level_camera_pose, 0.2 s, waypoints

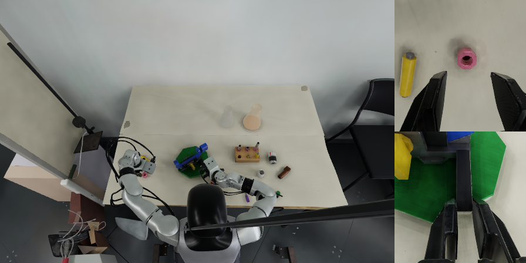R 22 1021 418, -42 66 63, 83 0 56, 14. L -300 994 393, 1 100 -4, -28 -4 -96, 42. Camera 1053, -2 85 53, 100 3 0
R505755355458566563583500556014 L425748348501600496472496404042

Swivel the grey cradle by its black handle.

R506755357453565560579500562000 L425748348501600496472497404043
